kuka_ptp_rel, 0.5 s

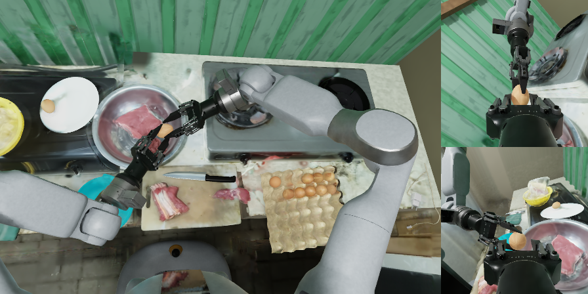R joints -150 -62 82 73 89 0 -60, 476 36 356, -24 84 -48, 95 10 -31, 56. L joints 153 54 -55 -125 -45 -2 -75, 467 41 353, 85 -51 -14, -44 -54 -71, 41. Camera 147 20 1137, 32 -17 -93, -6 -99 16

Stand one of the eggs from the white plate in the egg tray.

R: PTP_REL {A1 -0.06, A2 -0.33, A3 -0.05, A4 -0.11, A5 0.17, A6 -0.19, A7 0.04}
R: GRIP(37.3)
L: PTP_REL {A1 -0.11, A2 -0.13, A3 0.14, A4 0.05, A5 0.13, A6 -0.12, A7 0.17}
L: GRIP(30.2)
